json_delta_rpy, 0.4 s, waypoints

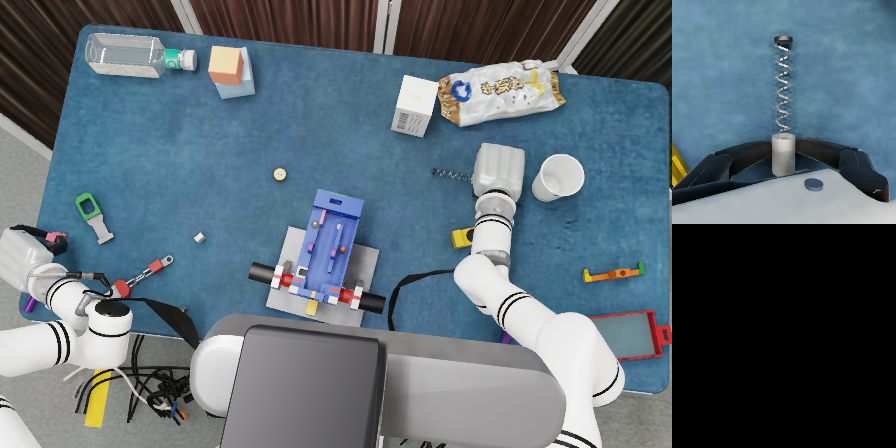R 553 -236 9, 1 17 -99, 100 -6 0, 16, tips -10 80 128, -8 120 133, -15 88 81, -33 87 76, -52 92 73. L 341 504 32, 49 -9 -87, 20 98 0, 15, tips -7 78 136, -5 118 142, 6 89 89, 23 90 84, 42 97 82. Camera 197 -20 1105, 21 3 -98, 13 -99 0

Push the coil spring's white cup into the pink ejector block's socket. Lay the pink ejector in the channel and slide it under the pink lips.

{"right": {"position": {"x": -1.4, "y": 1.5, "z": 7.2}, "rotation": {"roll": 0.6, "pitch": 0.1, "yaw": 0.0}, "grip": 0.00, "ring": {"ring_x": 0.0, "ring_y": 0.0, "ring_z": 0.1}}, "left": {"position": {"x": -0.2, "y": -0.3, "z": 7.4}, "rotation": {"roll": 0.1, "pitch": 0.0, "yaw": 0.0}, "grip": 0.00, "index": {"index_x": 0.0, "index_y": -0.1, "index_z": 0.0}}}
